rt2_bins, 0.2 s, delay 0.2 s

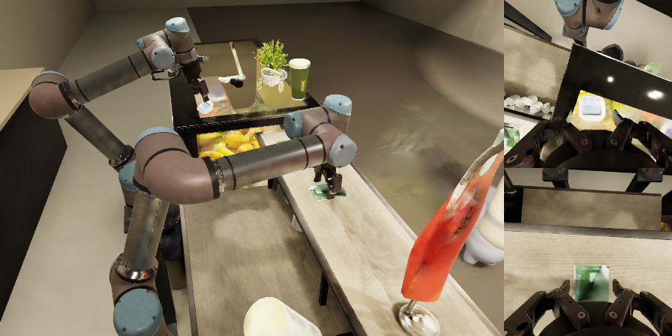R 612 -83 313, 0 -1 -100, 0 100 -1, 88. L 313 485 433, 24 7 -97, -27 96 0, 87. Camera 131 -857 1019, 24 78 -58, 96 -28 1

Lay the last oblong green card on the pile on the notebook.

0 128 128 127 128 128 128 0 128 128 128 128 128 128 0
